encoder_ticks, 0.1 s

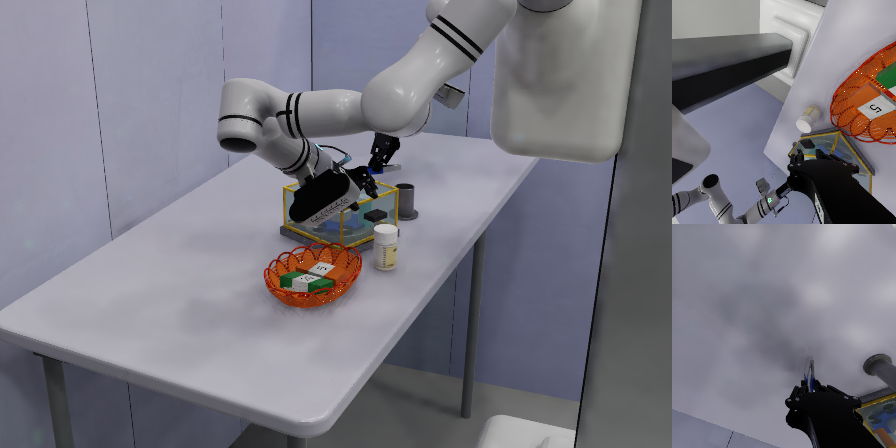R joints 12 103 -87 -82 -132 -74 322, 367 -276 49, 33 25 -91, -61 79 -1, 16. L joints -35 -109 74 47 109 103 -296, 268 75 116, -23 -79 -57, 78 21 -60, 31. Camera -151 1232 592, 34 -85 -39, -93 -37 1
2189,3216,1059,1116,544,1205,5714,16,1649,813,2892,2584,3286,3219,-1325,31

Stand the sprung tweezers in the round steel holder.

2285,3133,1029,1130,613,1099,5588,13,1667,822,2907,2620,3265,3218,-1038,30
